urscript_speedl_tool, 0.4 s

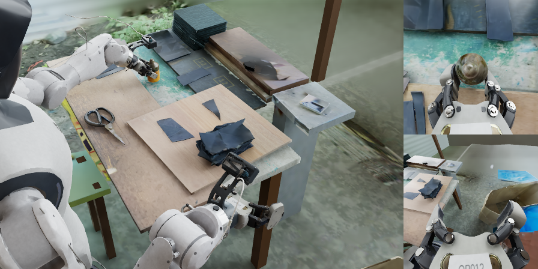R 128 744 647, 67 27 69, 72 -1 -70, 126. L -202 1004 1524, 58 70 41, 58 0 -82, 56. Camera 1035, 0 66 75, 100 0 0

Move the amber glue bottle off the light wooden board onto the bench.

speedl(in_tool([0.000, 0.000, 0.000, 0.00, 0.00, 0.00]), a=5) # right
rq_move(0) # right
speedl(in_tool([-0.010, 0.001, 0.011, 0.00, 0.00, 0.00]), a=5) # left
rq_move(173) # left
